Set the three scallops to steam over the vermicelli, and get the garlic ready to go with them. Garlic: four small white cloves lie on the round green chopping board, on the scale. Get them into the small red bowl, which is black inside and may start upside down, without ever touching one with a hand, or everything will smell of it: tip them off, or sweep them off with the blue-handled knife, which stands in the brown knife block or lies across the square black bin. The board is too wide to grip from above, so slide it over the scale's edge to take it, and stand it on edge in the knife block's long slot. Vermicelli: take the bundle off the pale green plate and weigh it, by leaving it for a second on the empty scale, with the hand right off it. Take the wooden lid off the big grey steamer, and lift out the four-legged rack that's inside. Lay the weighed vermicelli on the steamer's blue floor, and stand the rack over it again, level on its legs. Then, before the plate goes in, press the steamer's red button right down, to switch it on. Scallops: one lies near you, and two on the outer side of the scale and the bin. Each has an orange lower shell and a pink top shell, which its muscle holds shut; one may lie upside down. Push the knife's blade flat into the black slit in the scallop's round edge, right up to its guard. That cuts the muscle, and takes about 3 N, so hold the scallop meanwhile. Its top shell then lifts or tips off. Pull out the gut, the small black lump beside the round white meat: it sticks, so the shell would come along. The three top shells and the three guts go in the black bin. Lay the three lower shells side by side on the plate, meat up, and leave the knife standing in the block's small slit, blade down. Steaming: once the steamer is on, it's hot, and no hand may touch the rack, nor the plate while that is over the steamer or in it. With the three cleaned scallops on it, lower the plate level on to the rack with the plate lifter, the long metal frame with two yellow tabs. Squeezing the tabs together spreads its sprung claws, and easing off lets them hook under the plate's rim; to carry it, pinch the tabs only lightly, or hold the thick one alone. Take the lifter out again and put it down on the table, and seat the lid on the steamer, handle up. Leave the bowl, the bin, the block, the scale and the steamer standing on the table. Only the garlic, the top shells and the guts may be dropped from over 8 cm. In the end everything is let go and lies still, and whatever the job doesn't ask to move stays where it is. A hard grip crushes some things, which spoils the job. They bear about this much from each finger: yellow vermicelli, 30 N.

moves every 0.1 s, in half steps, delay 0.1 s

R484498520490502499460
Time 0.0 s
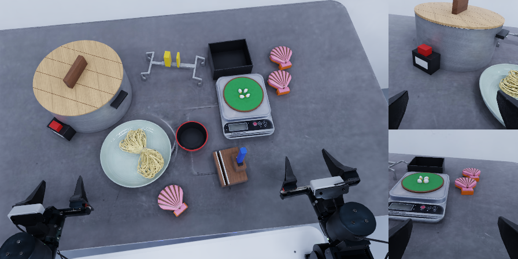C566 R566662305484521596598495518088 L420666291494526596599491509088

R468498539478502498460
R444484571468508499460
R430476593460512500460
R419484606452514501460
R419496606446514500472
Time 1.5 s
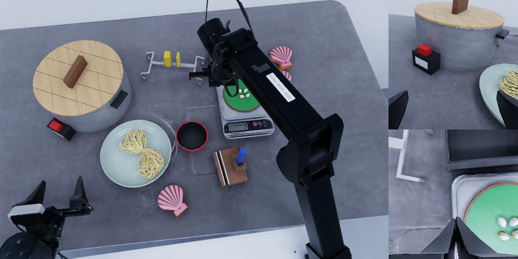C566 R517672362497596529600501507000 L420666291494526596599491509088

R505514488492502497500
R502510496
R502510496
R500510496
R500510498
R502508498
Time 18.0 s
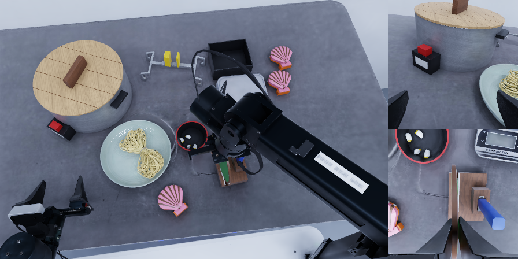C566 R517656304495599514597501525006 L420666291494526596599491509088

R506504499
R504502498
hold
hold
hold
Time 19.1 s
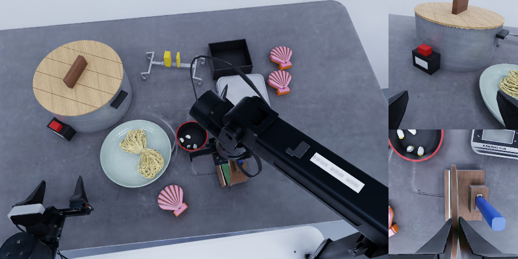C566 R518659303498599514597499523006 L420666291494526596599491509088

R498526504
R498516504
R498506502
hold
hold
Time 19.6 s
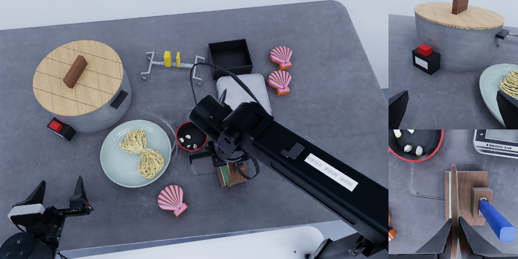C566 R518663303498599514597499523006 L420666291494526596599491509088

hold
hold
hold
hold
R500500500500500500520
R500500500500500500520
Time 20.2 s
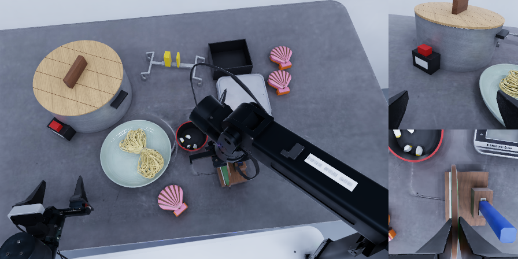C566 R518663303498599514597499523007 L420666291494526596599491509088

R500468500500500500516
R500438500
R465440504500492502500
R433462507498484502500
R396514511498476504500
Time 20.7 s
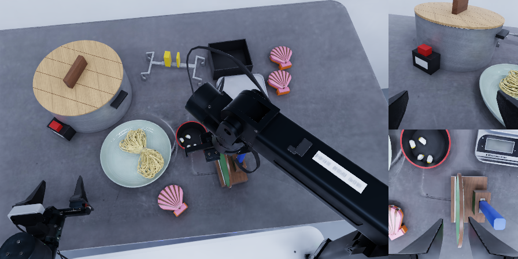C566 R513653305495598517597501525025 L420666291494526596599491509088

R380550514497470506500
R367570518499468508500
R363568522501468510500
R365562522503468510500
R367564520501468510500
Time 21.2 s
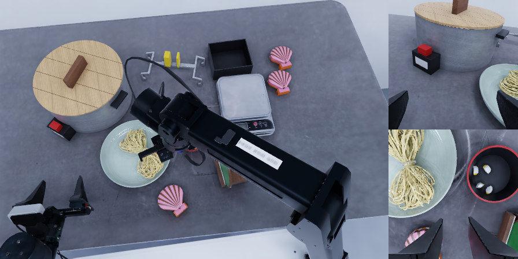C566 R485664310487598515589505546025 L420666291494526596599491509088

R390556517501472508500
R412548511499478506500
R453526503500486502500
R484514498498492500500
R500506498
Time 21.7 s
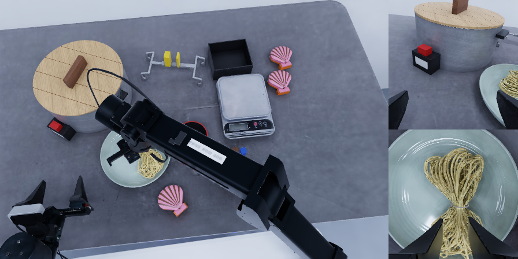C566 R464674313479597514580508559025 L420666291494526596599491509088

R500508498
R500508498
R500508498
R498506498
R500506500
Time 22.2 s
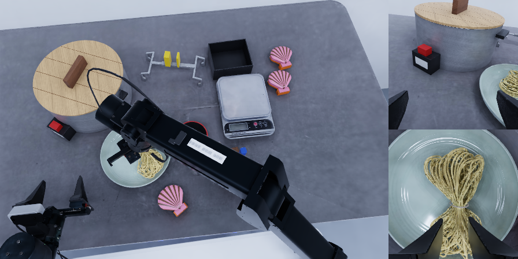C566 R464674313480597514579508560025 L420666291494526596599491509088

R500504500
hold
hold
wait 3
R498516502497498494540
R497534506495494487540
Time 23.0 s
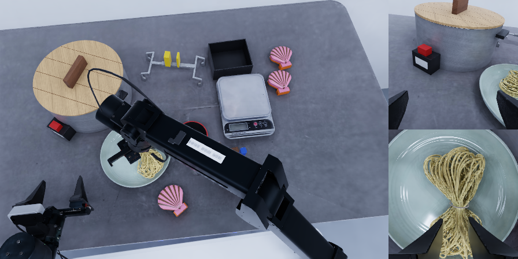C566 R464675313480597513579508561032 L420666291494526596599491509088

R502550504492492485533
R504552504492492485514
R502546504495496489505
R500542502495498491500
R498524500
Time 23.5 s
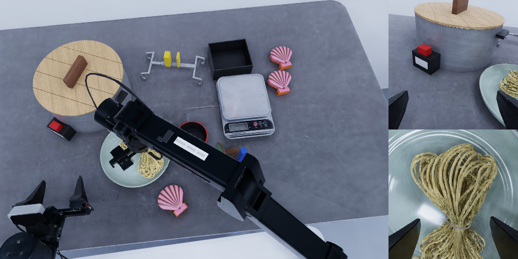C566 R463685315488599508577504564071 L420666291494526596599491509088

R500510498
hold
hold
hold
hold
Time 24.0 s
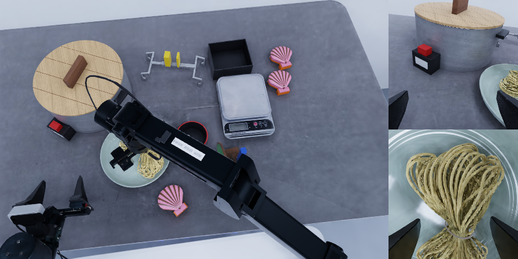C566 R463687315490599507577503564071 L420666291494526596599491509088

R500500498500500500495
R500500498500500500495
R500498500500500500490
R498494502502500500490
R500498500500500500490
R502504498500500498490
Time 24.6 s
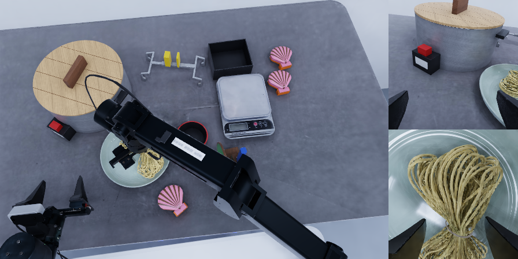C566 R463687315489599507577504564058 L420666291494526596599491509088

R502504498500500498490
R500500500500500500490
R500500502500500500490
R498500500500500500490
R500500500500500500490
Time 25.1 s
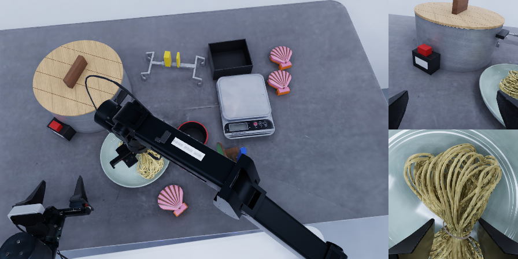C566 R463687315490599507577503564040 L420666291494526596599491509088

R502502498500500500490
R502502498500500500490
R500498498500500500490
R500500500500500500490
R500500500500500500490
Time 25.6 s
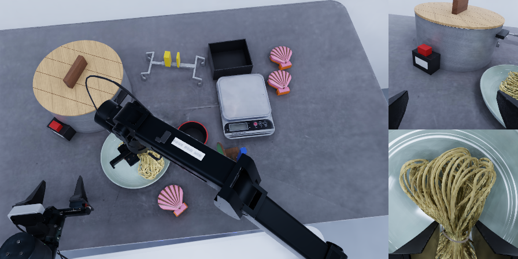C566 R463687315489599507577504564031 L420666291494526596599491509088

R500500500500500500490
R500500500500500500505
hold
R504474500504500502500
R508448497505500507500
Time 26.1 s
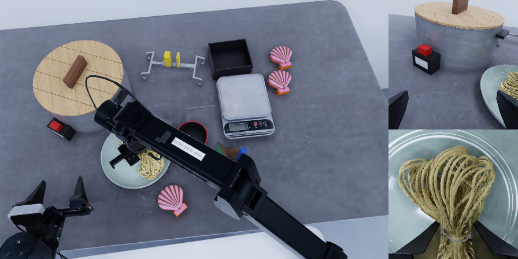C566 R463687315489599507577504564029 L420666291494526596599491509088

R523418506507500511500
R532400517510498515500
R573420548507494511500
R607446573502492504500
R625466589500490500500
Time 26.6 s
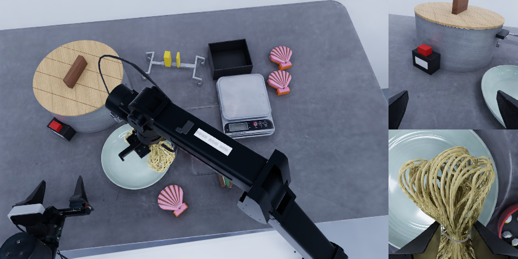C566 R474672318485598509575505566029 L420666291494526596599491509088

R628472586500488500500
R621478575500486500500
R615486570498486500500
R611498570498486500500
R611506570498486500500
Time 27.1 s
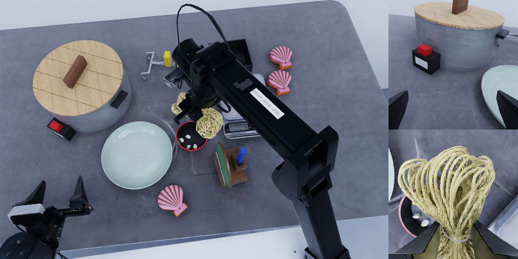C566 R505669339488599507572504570029 L420666291494526596599491509088

R609514570498486500500
R608520568498486500500
R583528553498488500500
R560534540500490500500
R524540519500492502500
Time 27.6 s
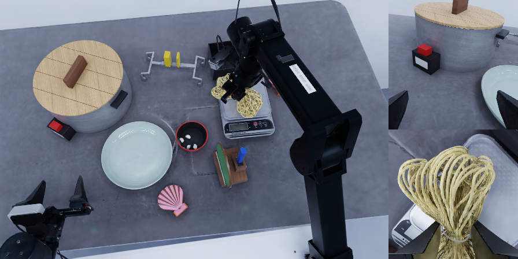C566 R531674354490599504567503574029 L420666291494526596599491509088

R503540508502496504500
R493524505
R491504507
R491504507
R491504507
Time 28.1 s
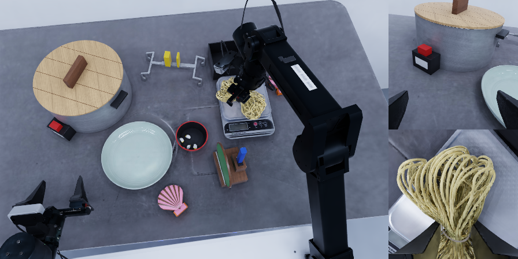C566 R533679355490599504566504575029 L420666291494526596599491509088

R491504507
R493504505
R493504505
R494504503
R494504503
R494504503
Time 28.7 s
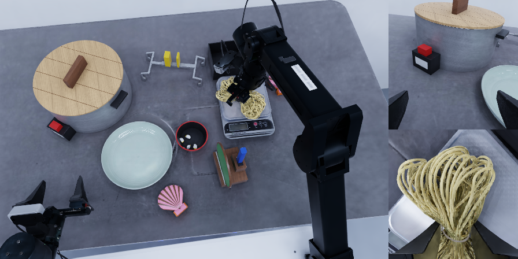C566 R533680356490599504565504575029 L420666291494526596599491509088

R494504503
R494504503
R494504503
R494504503
R496504504
R496504504
R496502502
R494504501500498502540 L500500500500500500460
R494502501500498502540 L500500500500500500460
R500472498498500500531 L499488528486508503470
R505434494498500498511 L500476556473514507489
R512404485502502500500 L504444599463526512500
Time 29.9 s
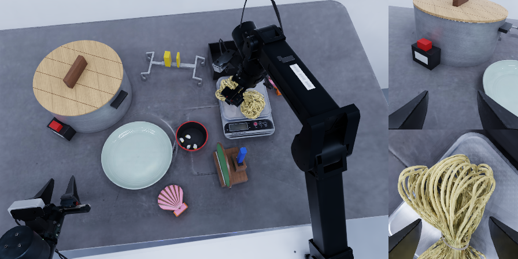C566 R532678357488599506565504576069 L419667294495535594599491508046

R519396472500502502500 L505432625452534515500
R545402438511506511500 L504434637442540516500
R571410413522508518500 L504448631432542517500
R584414408534510526500 L503464625432538517500
R581422416537510528500 L503474621436536515500
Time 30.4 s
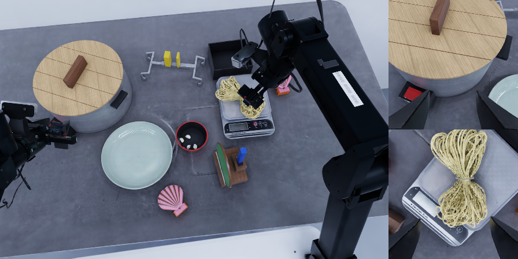C566 R541658344480597513568504574070 L418649326510570571599501484045

R578430412535510528500 L498502618453524509500
R578430412535510528500 L490522618467514505500
R562438426530506523500 L488532595480506502500
R549450439522504518500 L492530578490504501500
R524472464513500509500 L496520538494502501500
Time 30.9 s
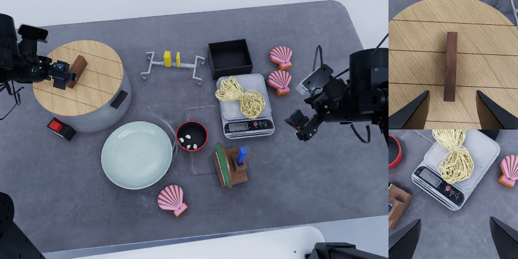C566 R559645326464586538574501568070 L416648354514586549596501471045

R508484483506500503500 L501516510
R499492492 L502512496
R499492494 L502510498
R501492494 L500510498
R501492494 L500510498
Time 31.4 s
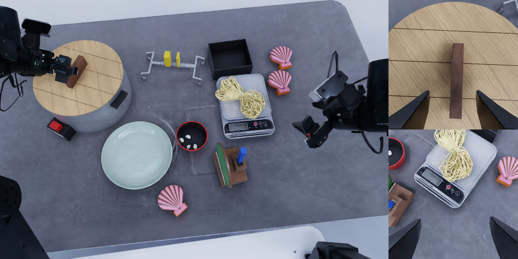C566 R561642322461582542574501567070 L416649358514586548596501471045

R501494494 L500508500
R500496496 L500506500
L500504500
hold
hold
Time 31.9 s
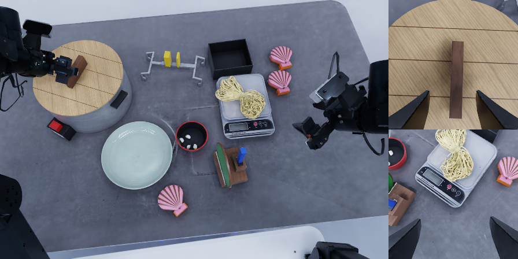C566 R561641321461582542574500568070 L416650358514587547595500470045

L507518513500504500500
L516536524500508500500
L517548530500506500500
L515546530
L508526521
L503510510
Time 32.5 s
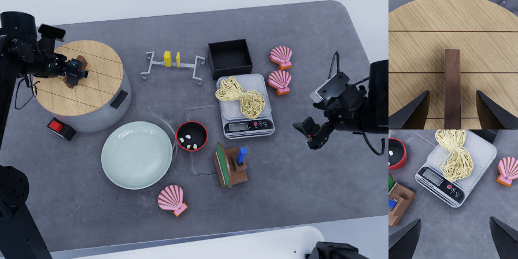C566 R561641321461582542574500567070 L419659363516588545594500467045

L500498504
hold
hold
hold
hold
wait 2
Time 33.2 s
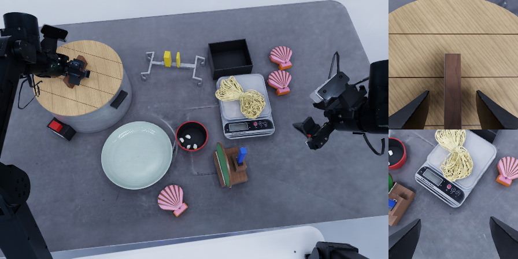C566 R561641321461582542574500567070 L419659364516587546594501467045

hold
L498500500500500500460
L498498500500500500460
L500498500500500500469
L500500500500500500487
L500500500500500500487
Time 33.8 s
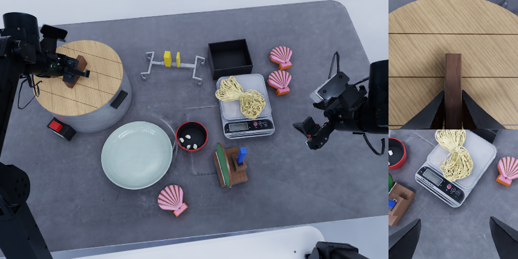C566 R561641321461582542574500567070 L419659364516587546594501467014

L500500500500502500487
L496474498500500500490
L492450497
L446454478502488498490
L399474461504476498490
L361490445502468500490
L354484451508466503490
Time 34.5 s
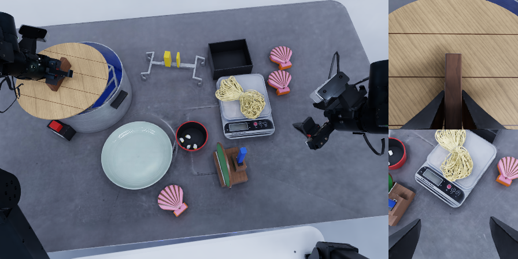C566 R561641321461582542574500567070 L407655357512589544597499476014

L360480453510468503490
L364482452508470501490
L362484451508470501490
L361486449508470501490
L380508457508474501490
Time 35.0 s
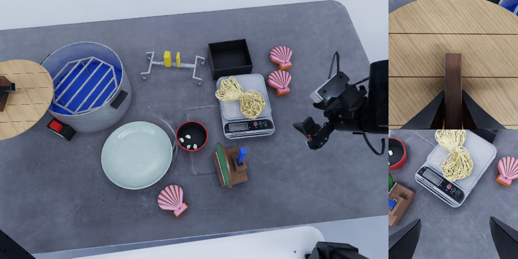C566 R561641321461582542574500567070 L372655343497589546600500506014

L397534465508480501490
L445578486506490501490
L481606506508500501490
L502612516508504503490
L500602520510504503490
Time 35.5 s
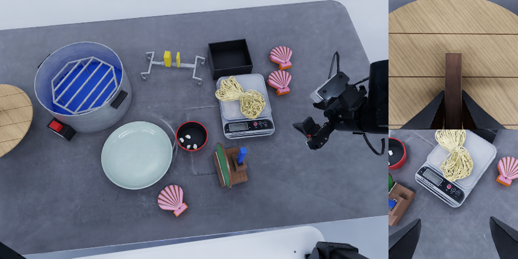C566 R561641321461582542574500567070 L356673334492589544598499520014

L494570521512504505490
L494546519510502505490
L494512519510502505490
L499500514506502503490
L501498508
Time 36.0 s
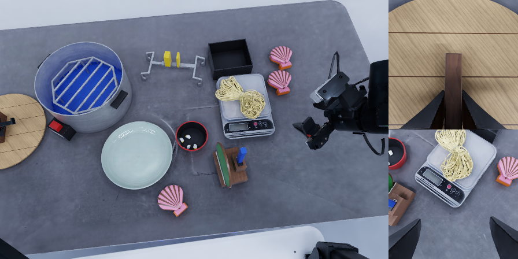C566 R561641321461582542574500567070 L355687336490588546598501519014

L501498508
L501498508
L501498508
L501498508
L501498508
L501498506
L502498504
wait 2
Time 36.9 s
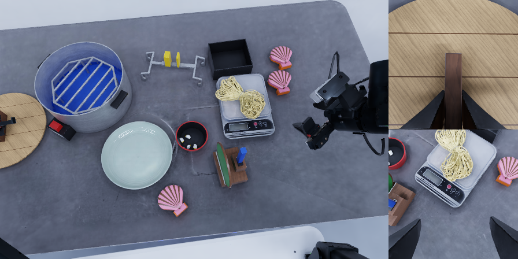C566 R561641321461582542574500567070 L355687337490587547598501518014

L500498502502500498523
L500498500502500498523
L501470494500500500518
L500446482
L502400480
L502374476
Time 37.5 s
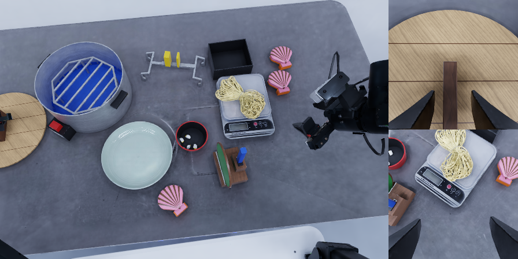C566 R561641321461582542574500567070 L356679338491586551598500517035

L538374484494510497500
L569388493492520497500
L615438518492534495500
L641478535494542497500
L650506544494548497500
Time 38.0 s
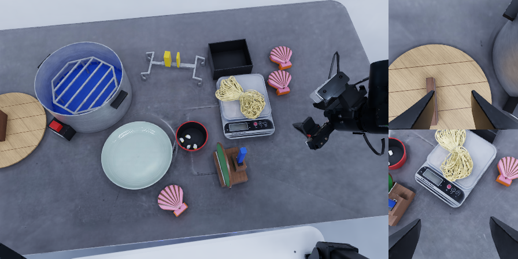C566 R561641321461582542574500567070 L369653341498585553600501503035

L646510547498548500500
L642510549500546500500
L641514551498546500500
L631524554498544500500
L623538551498540500500
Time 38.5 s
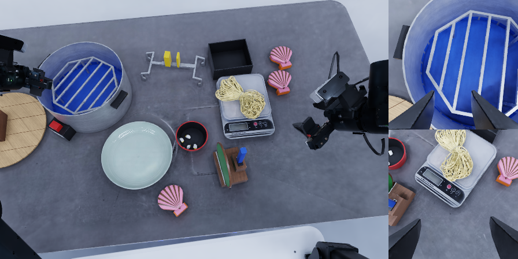C566 R561641321461582542574500567070 L405654355519584551594500465035

L576560540496522502500
L539570532496508502500
L504548517
L494524503
L492508495
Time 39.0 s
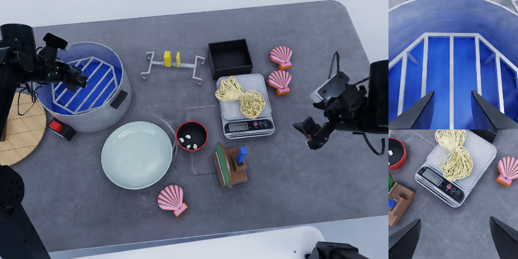C566 R561641321461582542574500567070 L419664364527583548587500451035

L493506493
L493506493
L493506493
L495506493
L496504496
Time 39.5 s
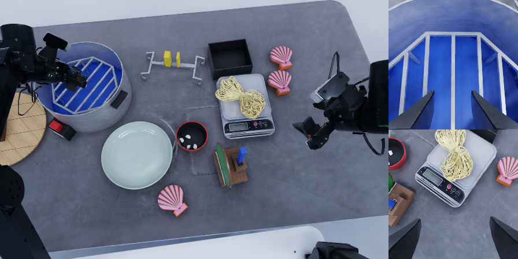C566 R561641321461582542574500567070 L419664363526584548588500452035

L498504498
L498502498
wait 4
L502522502
L504544504500502500500
L503554506
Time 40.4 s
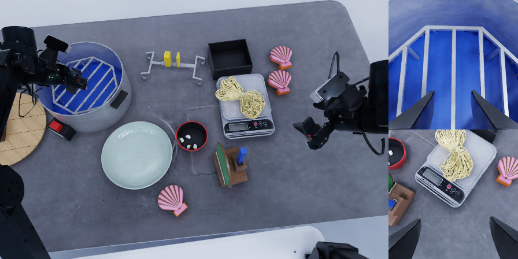C566 R561641321461582542574500567070 L418667363526585546588500452035

L503556508
L503534506
L501512506
L501498508
L501498506
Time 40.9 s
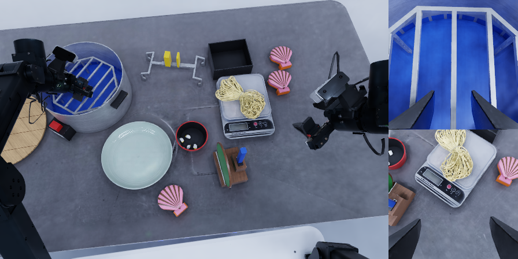C566 R561641321461582542574500567070 L419676363526585546588500452035

L502498504
L502498504
L502500504
L502500502
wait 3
L502500500500500500464
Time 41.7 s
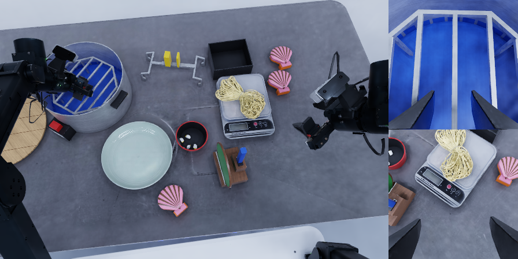C566 R561641321461582542574500567070 L419676363526585547588500452035

L502500500500500500464
L500500500500500500478
hold
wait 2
L498474500
L500446500
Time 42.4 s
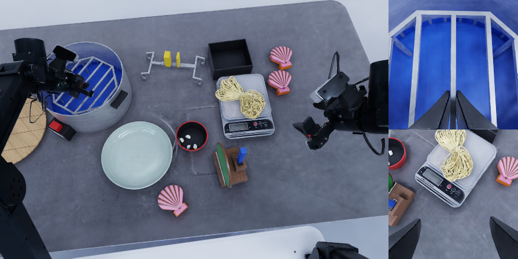C566 R561641321461582542574500567070 L419675363526585547588500452005

L500412500
L500394498
L501388494
L501396492
L491420453494488499496
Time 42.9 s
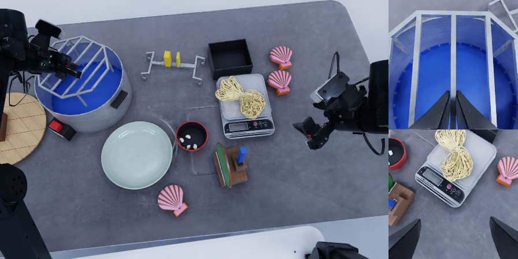C566 R561641321461582542574500567070 L419653365525583549588502452005

L481442414494476499496
L468460382498462500496
L459470375506452501496
L457484369506448501496
L455486371506448501496
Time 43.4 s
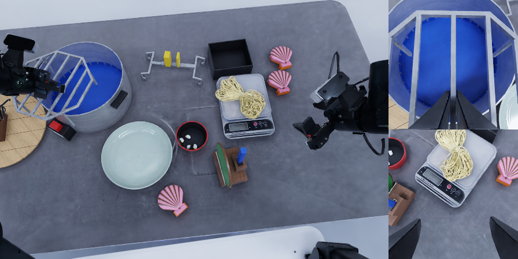C566 R561641321461582542574500567070 L413644340514586549597499474005

L455486371506448501496
L455486369506448503496
L456492367506448503496
L458496365504448502496
L462530381504454502496
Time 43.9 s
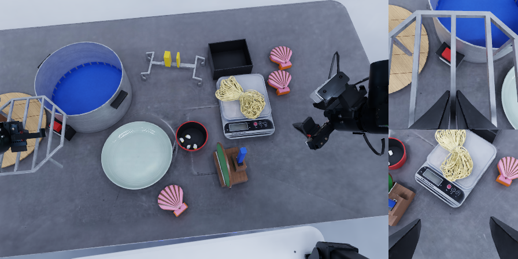C566 R561641321461582542574500567070 L404643308492585552599500514005

L468562398502462502496
L480594442502476502496
L486604478506488503496
L492602503508496503496
L493592509510498505496
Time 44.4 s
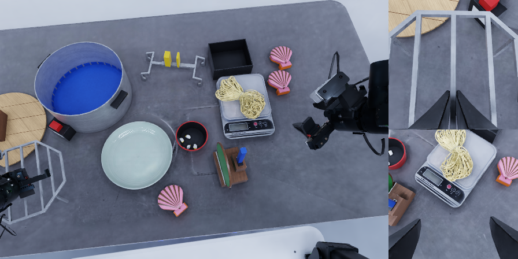C566 R561641321461582542574500567070 L400665290483587547594500535005

L492562515512498505496
L493540513510498505496
L493510513510498505496
L495498510506500505496
L496496504
